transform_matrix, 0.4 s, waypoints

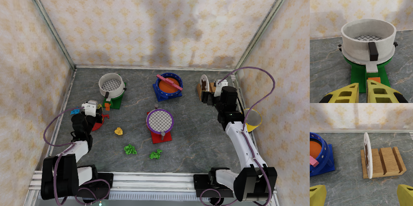R 398 -294 232, 85 2 -52, 2 -100 0, 72. L 361 304 140, 95 -16 -26, -17 -98 -2, 5. Camera -108 11 995, 50 -1 -87, 1 -100 2
right matrix: 0.524 0.021 0.852 0.398 0.011 -1.000 0.018 -0.294 0.852 0.000 -0.524 0.232; gripper: 0.072
left matrix: 0.249 -0.172 0.953 0.361 -0.064 -0.985 -0.161 0.304 0.966 -0.020 -0.256 0.140; gripper: 0.005

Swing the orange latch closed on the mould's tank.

right matrix: 0.523 0.018 0.852 0.400 0.006 -1.000 0.017 -0.294 0.852 -0.003 -0.523 0.232; gripper: 0.073
left matrix: 0.325 -0.401 0.857 0.362 -0.139 -0.916 -0.376 0.286 0.936 0.003 -0.353 0.101; gripper: 0.000
